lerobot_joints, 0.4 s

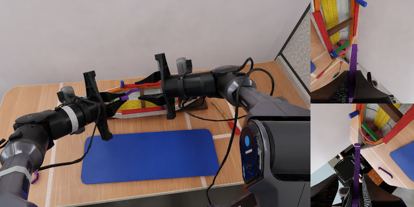R joints -8 91 -50 77 66 5, 327 -3 188, 31 85 -42, -67 -11 -73, 34. L joints 17 76 -35 -80 57 -10, 306 57 188, 58 -69 -43, 68 13 72, 9. Camera -31 6 646, 56 -7 -83, -12 -99 0
{"right_j1.pos": -7.7, "right_j2.pos": 91.4, "right_j3.pos": -49.7, "right_j4.pos": 76.8, "right_j5.pos": 66.3, "right_j6.pos": 5.3, "right_grip.pos": 34, "left_j1.pos": 17.1, "left_j2.pos": 75.8, "left_j3.pos": -35.1, "left_j4.pos": -80.3, "left_j5.pos": 57.5, "left_j6.pos": -9.7, "left_grip.pos": 9}

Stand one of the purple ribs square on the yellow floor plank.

{"right_j1.pos": -7.7, "right_j2.pos": 91.4, "right_j3.pos": -49.7, "right_j4.pos": 76.8, "right_j5.pos": 66.3, "right_j6.pos": 5.3, "right_grip.pos": 35, "left_j1.pos": 16.9, "left_j2.pos": 76.1, "left_j3.pos": -35.2, "left_j4.pos": -81.9, "left_j5.pos": 59.0, "left_j6.pos": -8.5, "left_grip.pos": 0}
